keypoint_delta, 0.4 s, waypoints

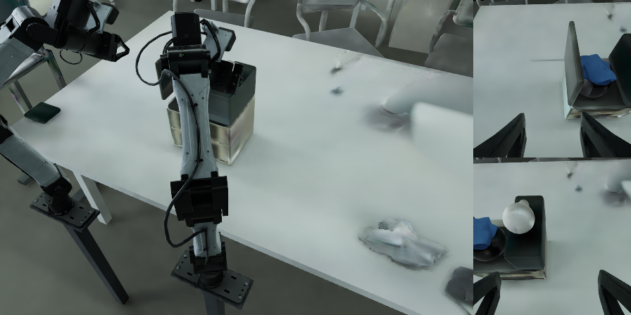R -32 480 717, 36 58 73, 90 0 -44, 88. L -321 481 845, 36 58 73, 90 0 -44, 49. Camera 906, 0 74 68, 100 0 0

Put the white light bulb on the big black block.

done
